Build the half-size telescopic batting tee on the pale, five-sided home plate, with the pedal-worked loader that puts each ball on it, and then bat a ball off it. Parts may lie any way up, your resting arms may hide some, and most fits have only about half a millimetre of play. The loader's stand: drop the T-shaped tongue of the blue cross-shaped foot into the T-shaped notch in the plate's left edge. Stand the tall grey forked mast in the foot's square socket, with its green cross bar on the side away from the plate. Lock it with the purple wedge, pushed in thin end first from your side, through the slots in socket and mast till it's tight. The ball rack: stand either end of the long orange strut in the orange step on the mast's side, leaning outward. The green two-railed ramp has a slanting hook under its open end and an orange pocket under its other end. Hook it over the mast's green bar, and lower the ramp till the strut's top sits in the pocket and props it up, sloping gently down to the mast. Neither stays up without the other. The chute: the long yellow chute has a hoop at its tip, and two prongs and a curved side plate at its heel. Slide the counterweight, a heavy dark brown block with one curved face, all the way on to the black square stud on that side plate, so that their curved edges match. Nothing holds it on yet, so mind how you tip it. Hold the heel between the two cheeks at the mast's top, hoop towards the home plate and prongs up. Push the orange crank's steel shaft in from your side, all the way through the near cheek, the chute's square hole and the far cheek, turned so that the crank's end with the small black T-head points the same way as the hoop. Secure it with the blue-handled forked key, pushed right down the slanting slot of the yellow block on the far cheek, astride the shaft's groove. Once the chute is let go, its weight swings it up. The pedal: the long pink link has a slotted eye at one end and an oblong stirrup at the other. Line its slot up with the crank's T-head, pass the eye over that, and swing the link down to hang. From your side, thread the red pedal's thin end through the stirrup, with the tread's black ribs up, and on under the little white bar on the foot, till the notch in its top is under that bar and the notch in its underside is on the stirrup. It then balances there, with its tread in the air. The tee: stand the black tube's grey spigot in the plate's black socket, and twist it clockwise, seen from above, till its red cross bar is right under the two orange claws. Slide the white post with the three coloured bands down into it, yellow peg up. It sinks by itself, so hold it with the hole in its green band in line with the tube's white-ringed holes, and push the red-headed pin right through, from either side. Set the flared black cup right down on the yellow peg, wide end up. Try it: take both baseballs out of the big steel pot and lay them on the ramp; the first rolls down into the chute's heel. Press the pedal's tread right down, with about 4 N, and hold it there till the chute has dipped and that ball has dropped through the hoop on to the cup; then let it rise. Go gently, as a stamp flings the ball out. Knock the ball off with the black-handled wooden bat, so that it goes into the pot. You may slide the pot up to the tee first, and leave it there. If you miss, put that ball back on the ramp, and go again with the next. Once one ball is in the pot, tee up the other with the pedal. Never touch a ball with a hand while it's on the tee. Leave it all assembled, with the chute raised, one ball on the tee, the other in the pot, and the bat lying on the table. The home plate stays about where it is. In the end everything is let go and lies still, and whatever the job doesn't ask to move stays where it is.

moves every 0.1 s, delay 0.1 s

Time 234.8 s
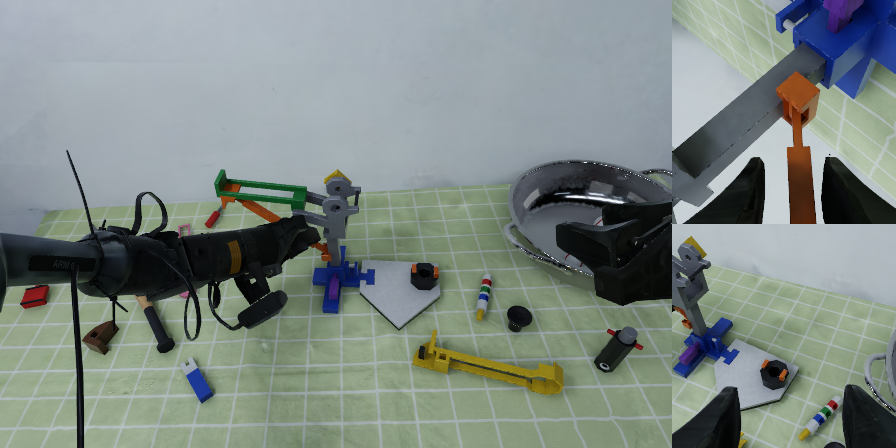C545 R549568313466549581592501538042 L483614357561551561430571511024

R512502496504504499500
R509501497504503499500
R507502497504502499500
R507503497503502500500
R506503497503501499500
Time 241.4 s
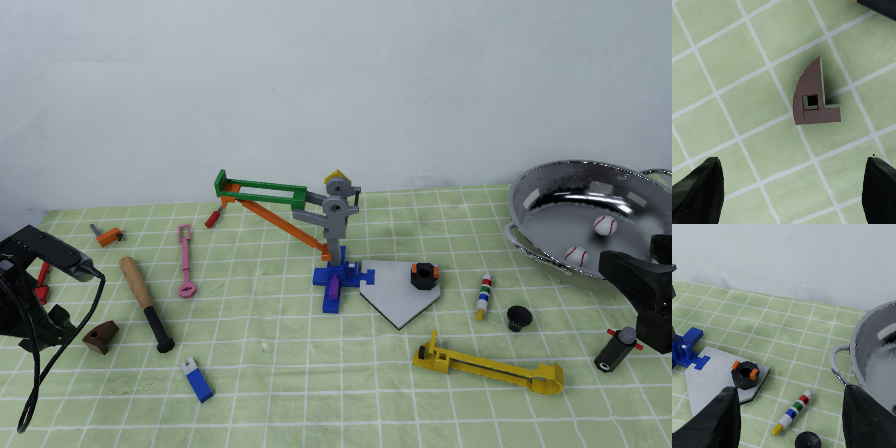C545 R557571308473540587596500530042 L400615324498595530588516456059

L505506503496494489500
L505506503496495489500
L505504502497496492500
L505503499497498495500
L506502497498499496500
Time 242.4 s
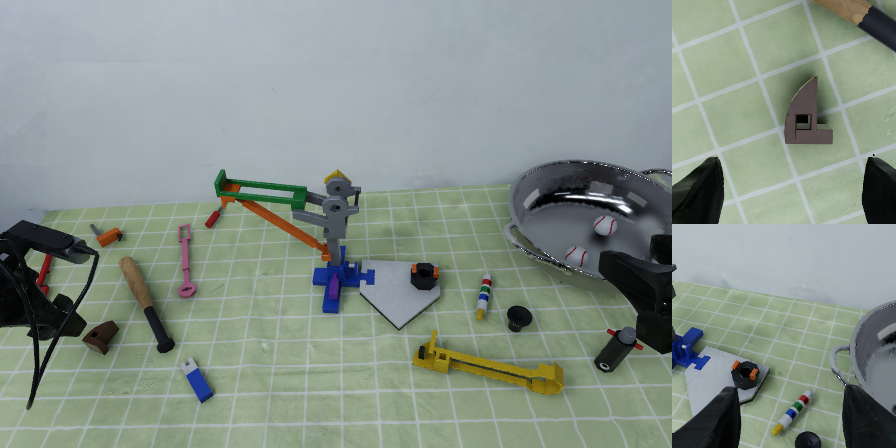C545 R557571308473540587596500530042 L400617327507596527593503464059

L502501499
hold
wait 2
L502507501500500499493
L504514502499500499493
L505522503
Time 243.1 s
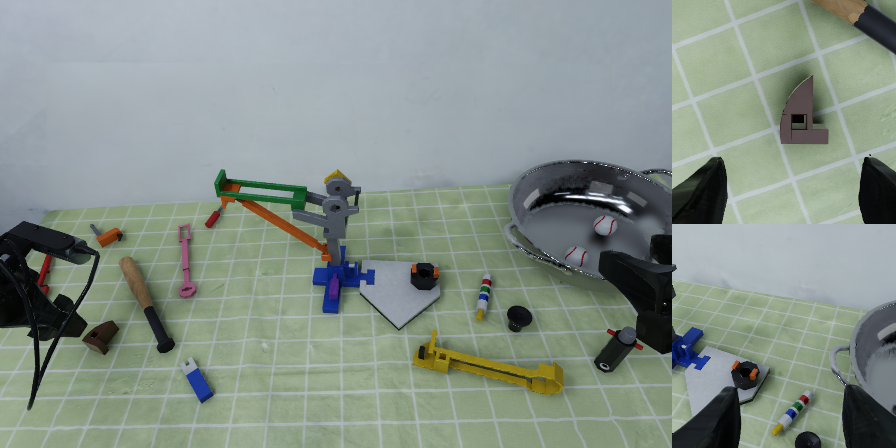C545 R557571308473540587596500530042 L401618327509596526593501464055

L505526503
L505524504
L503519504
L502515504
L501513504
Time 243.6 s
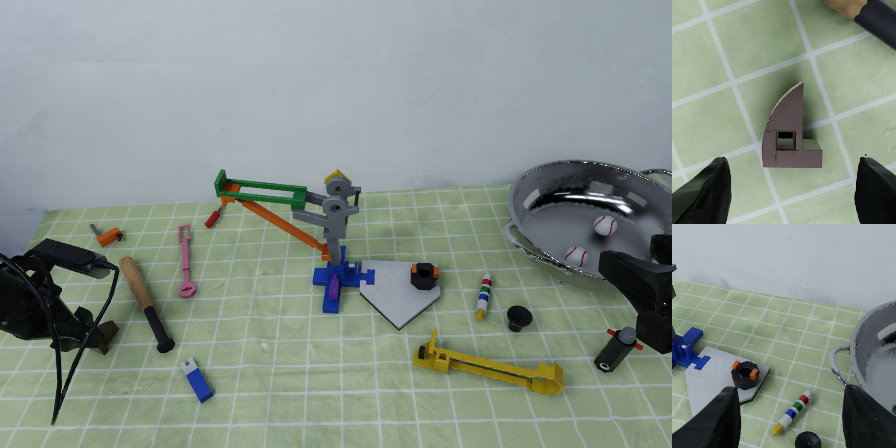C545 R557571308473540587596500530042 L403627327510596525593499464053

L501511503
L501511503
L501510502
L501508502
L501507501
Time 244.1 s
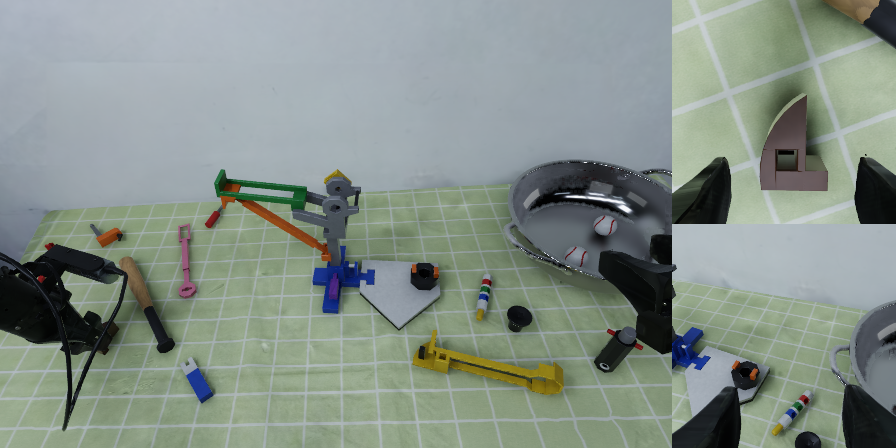C545 R557571308473540587596500530042 L403631328510596525593500464053

L501507501
L501506501
L501504501
L500503500
L500502500
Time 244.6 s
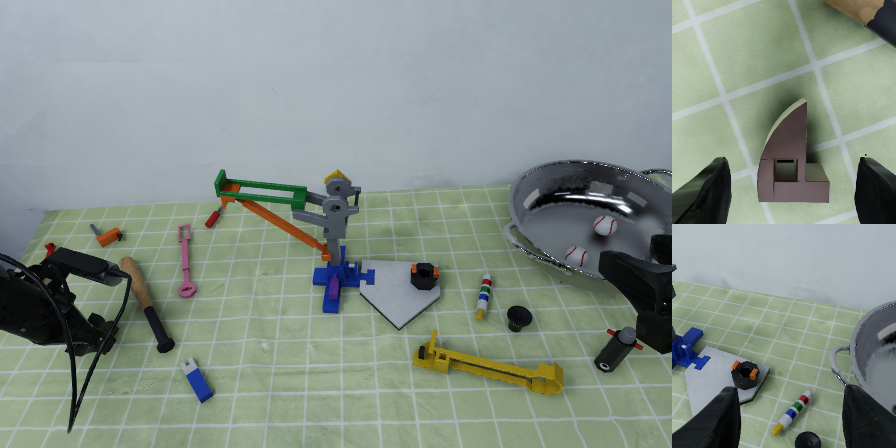C545 R557571308473540587596500530042 L403632329510596525593500464053

L500502500
L500502500
hold
hold
hold
hold
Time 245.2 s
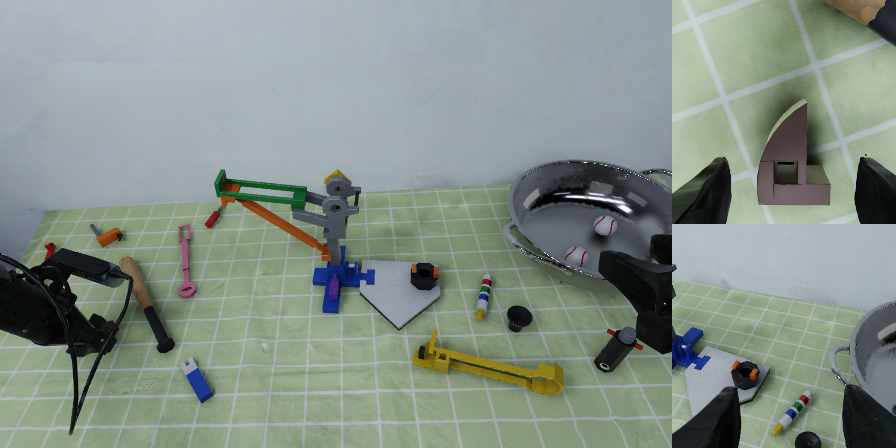C545 R557571308473540587596500530042 L403633329509596525593500464053

L500500500500500500460
L500500500500500500460
L500500500500500500462
L500500499500500500471
L500500499499500500470
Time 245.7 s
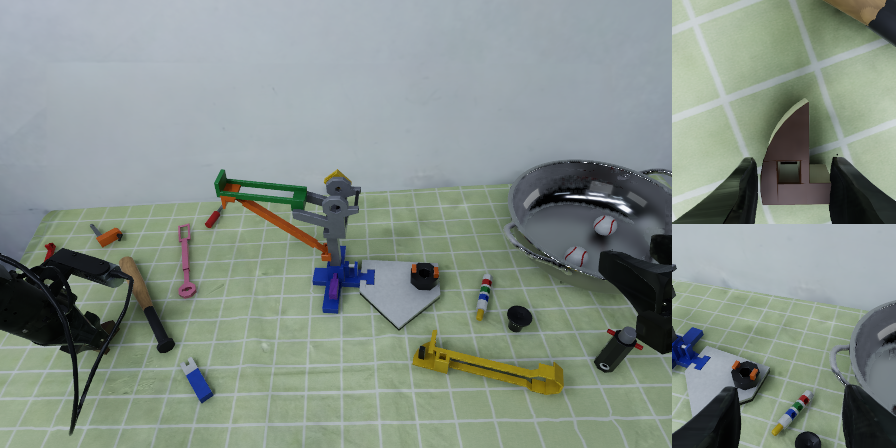C545 R557571308473540587596500530042 L403633329509596525593501464030

L500500500500500500470
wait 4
R504503504502501497500 L500494500
R509506508504502494500 L501487500
R515512514507502488500 L504476500
R519517519509502483500 L507464502
R516519518509500482540 L519464507501501500490
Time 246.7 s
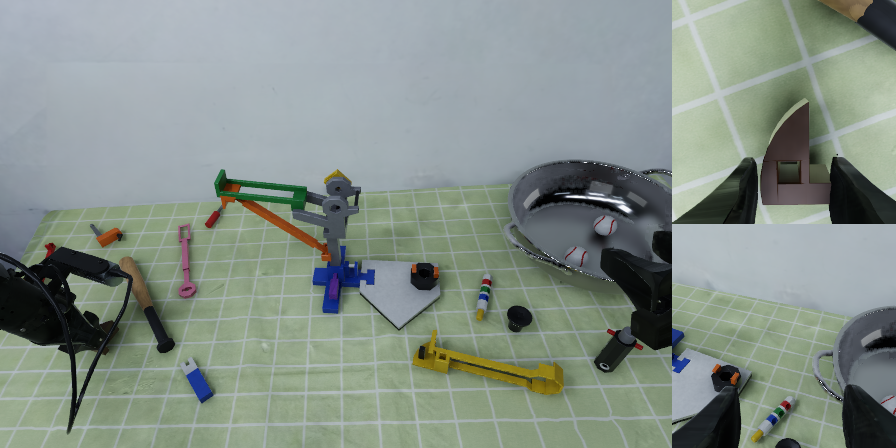C545 R560574311478538590596491527042 L404630328510597524593500464030

R511518515508498482540 L530469510
R508517513507496484540 L536476510500500500490
R504518511505494485525 L538479509
R500519509504493486512 L538481509
R498520508503491487500 L539481509501499500490
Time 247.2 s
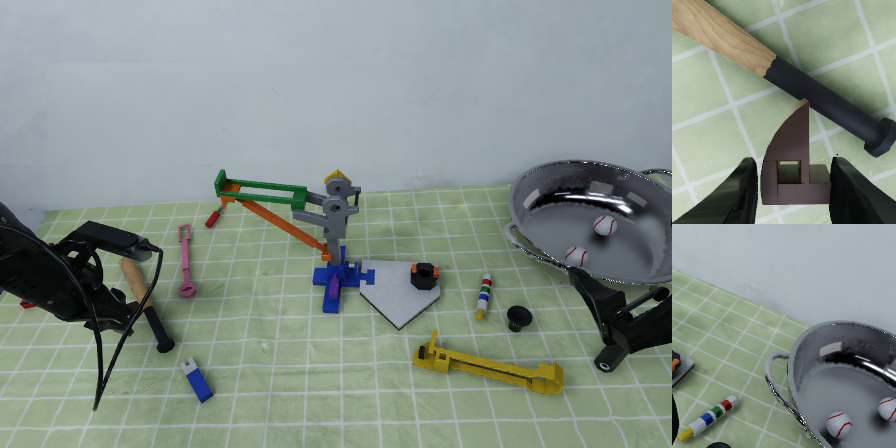C545 R564581317483534593591469528098 L416622330511597522593499462030

R498516506502493490500 L529483508
R495518503500491493500 L530483507
R492521502498490494500 L534483507
R490526501497488494500 L539483508502499501490
R492521501497491495500 L531484508
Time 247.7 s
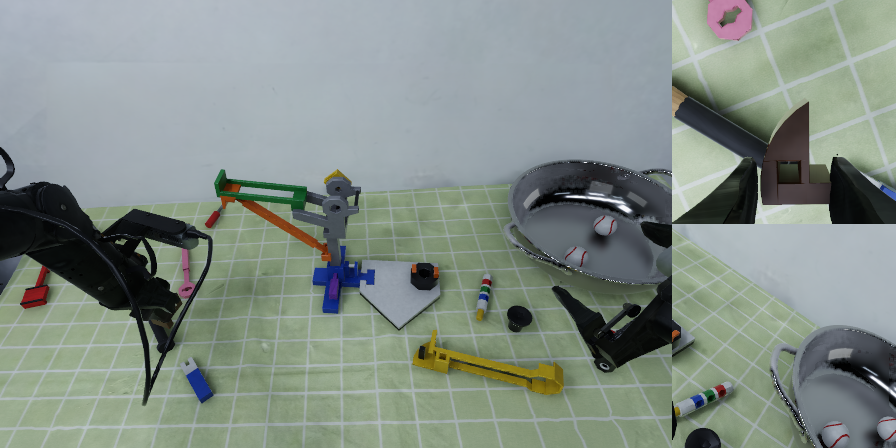C545 R562589320476536590580455539100 L433619331511597520592498462030

R491520499497491497500 L531484507
R490522498496489498500 L534484506
R488526496495487498500 L539484506502499500490
R490521496496490499500 L531486506
R489519494495490501500 L531487505
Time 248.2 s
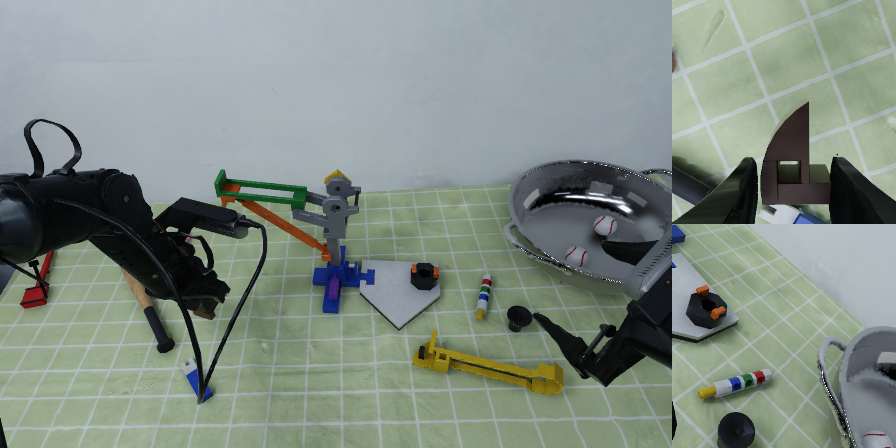C545 R558598320466541584572454552100 L447617332510597520592499462030

R490520493494490502500 L535489504
R488521492493488503500 L540490503502498499490
R490517493495491503500 L532491504
R491514493495492504500 L532491503
R491514492494492505500 L535491503
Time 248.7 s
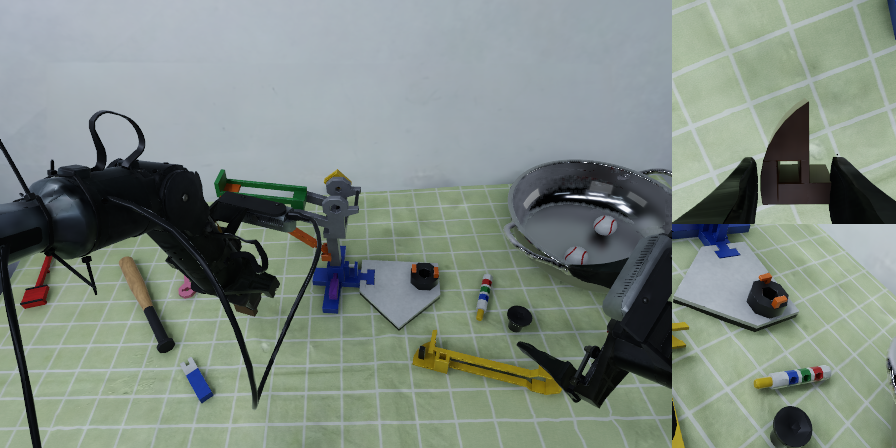C545 R553607318452547573564462567100 L463615332511597520593498462030

R490516490493490506500 L541490502
R492512492495492505500 L532491502
R492509493495493506500 L532492501502498499490
R493507493495493507500 L535493499502498499490
R492508492494492508500 L541493498503498499490
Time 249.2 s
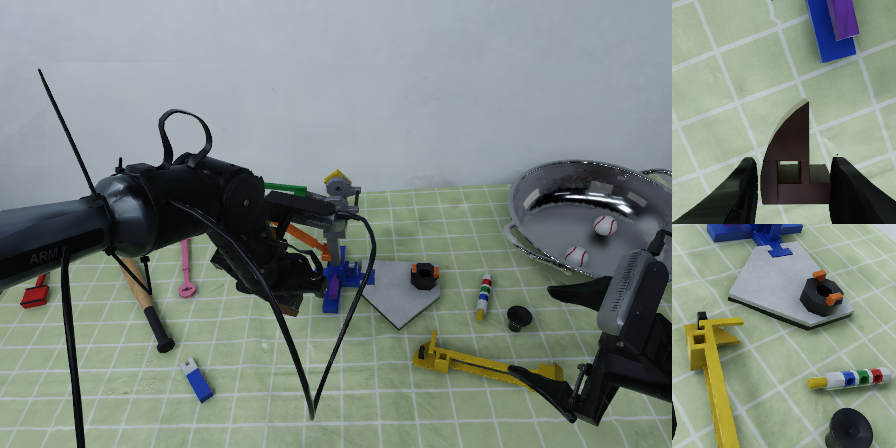C545 R549612314440549562558473577100 L477615330510597520593498463030

R494506494496493507500 L533492499503498499490
R494505494496494507500 L532492499503498498490
R495504493495494509500 L535493497503498498490
R495504492495493510500 L540494496503498498490
R496502493496495508500 L533494497502498499490
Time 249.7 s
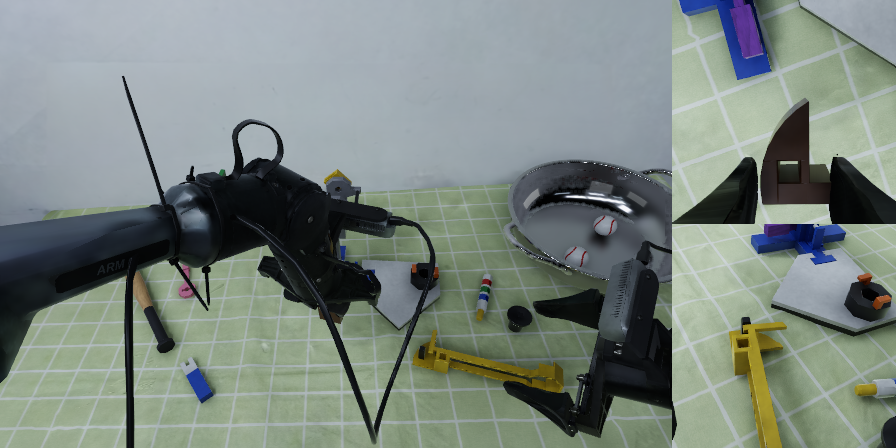C545 R547615311430547553553485584100 L491615328511597521593497464030

R497501495497496506500 L533494496502498498490
R498500496498497505500 L534495494503498498490
R499500497498497505500 L539496492503498498490
R499500497498498504500 L532495494503498498490
L530496494503498498490
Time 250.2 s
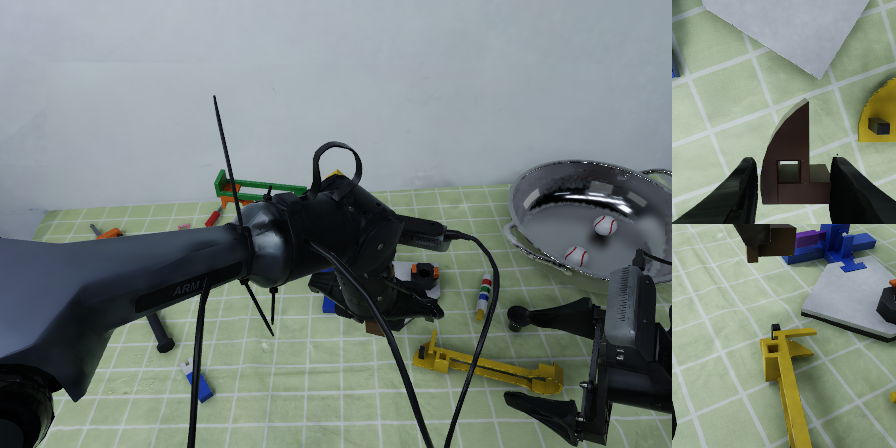C545 R545616309421543545547495588100 L507617323512597522594497465030

L527496494503498498490
L527496494503498498490
L524495495503498498490
L518494498503499498490
L512496501502499498490
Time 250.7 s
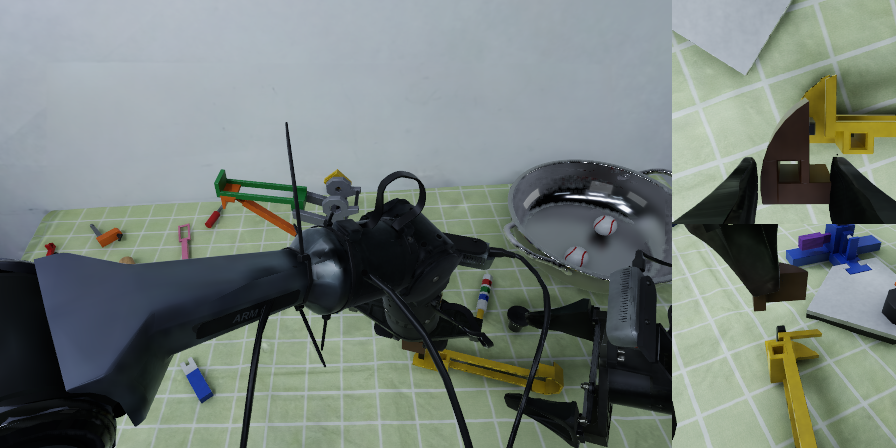C545 R545616308421542544547496588100 L517620318512597523594496466030

L509498503502499498490
L508499504503499498490
L508498504503499498490
L508496505503499497490
L506497506503499497490
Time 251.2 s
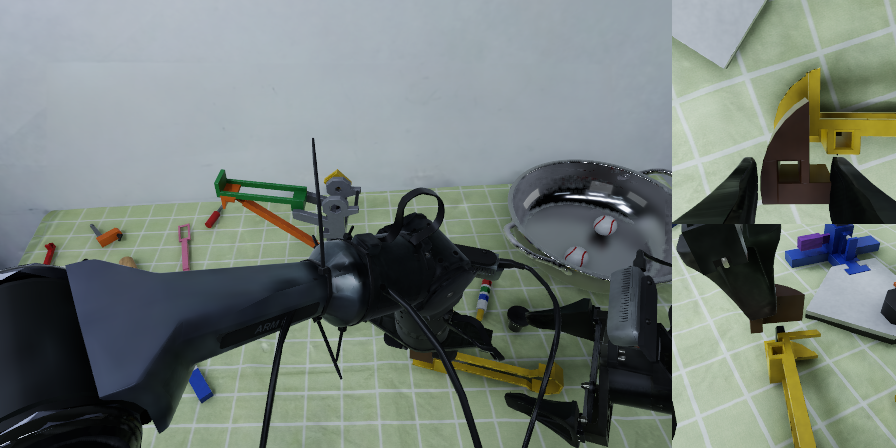C545 R545616308421542544547496588100 L519622317511597522594497467030

L506499507503500497490
L505499506503500498490
L503497505503500498490
L502495505503500498490
L503493505503500498490
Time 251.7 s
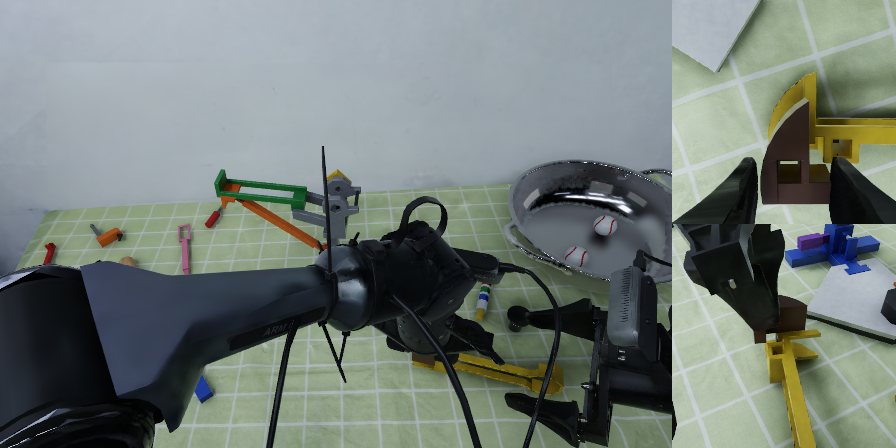C545 R545616308421542544547496588100 L520625317512597523594496467030

L503492505503500498490
L503491505503499498490
L503492505502499498490
L504493503
L503493503
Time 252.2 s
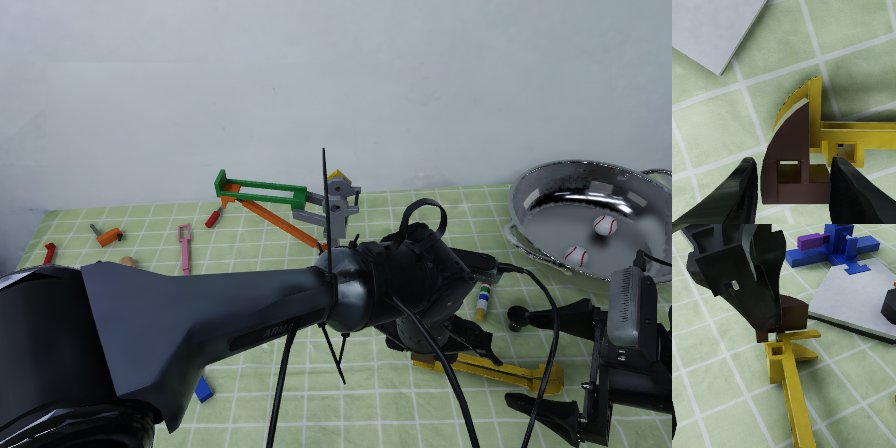C545 R545616308421542544547496588100 L520625317512596524594497467030

L503494502
L502496501
L501498501
hold
hold
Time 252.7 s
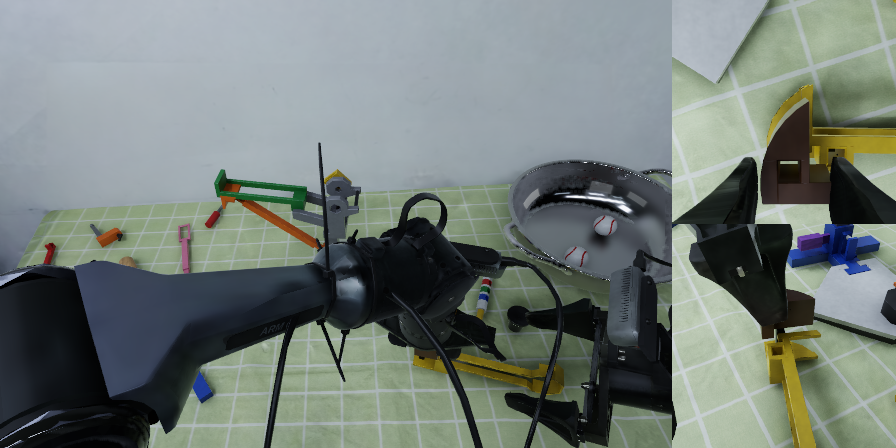C545 R545616308421542544547496588100 L521623318513596525594496467030

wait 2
L498503502
L497505504499501500490
L497504504
L498504502
L498504502
L498504501
L498504501
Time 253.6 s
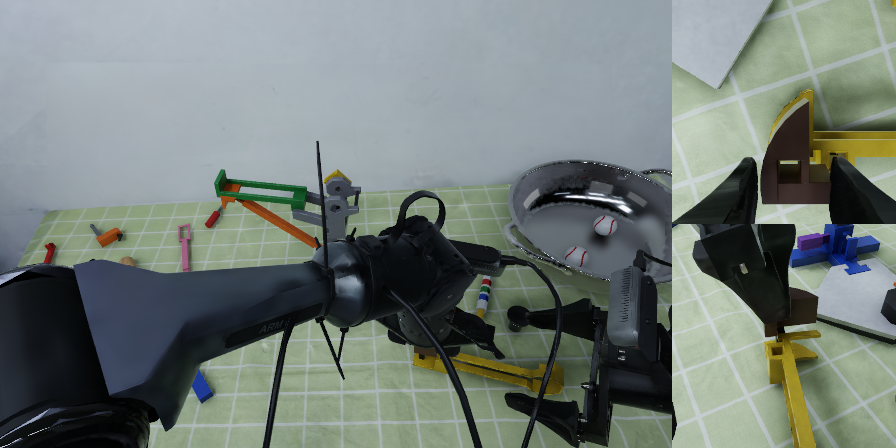C545 R545616308421542544547496588100 L521623319514596525594496466030

L498504501
L499504501
L499504500
L499504499
L499503499
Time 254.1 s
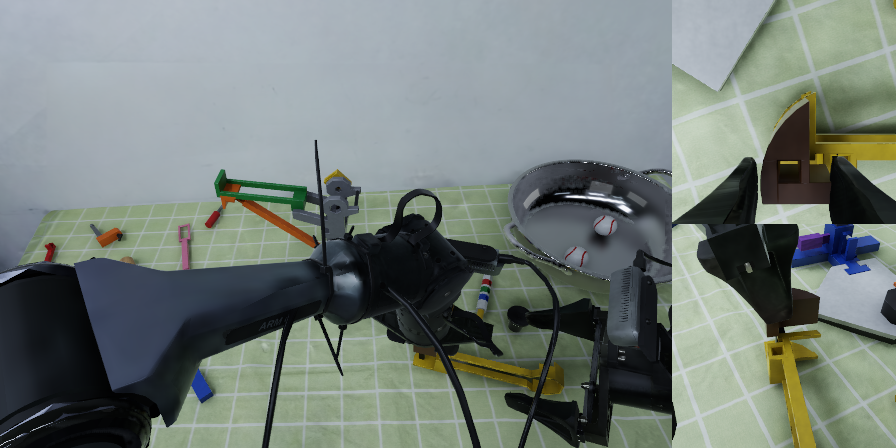C545 R545616308421542544547496588100 L521623319514596525594495466030

L499502499
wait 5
L500501500
L500502501
L500502501
L500503500
L500503500
L500504500
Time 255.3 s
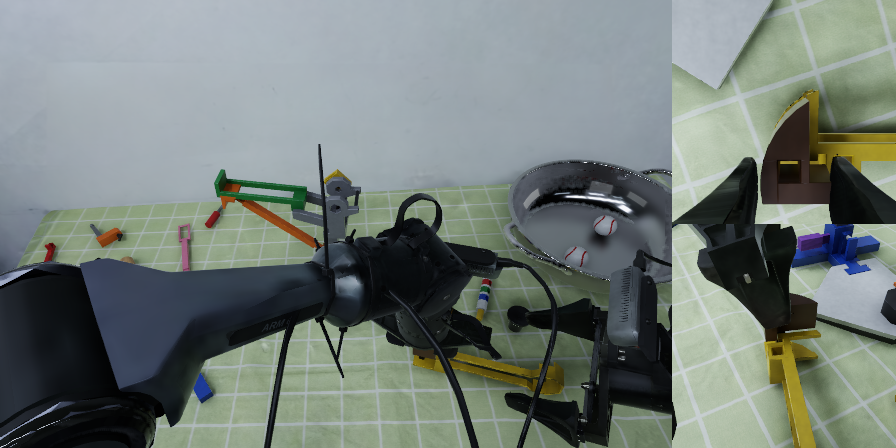C545 R545616308421542544547496588100 L521625319514596524594495466030

L500504500
L500503501
L500502501
hold
hold
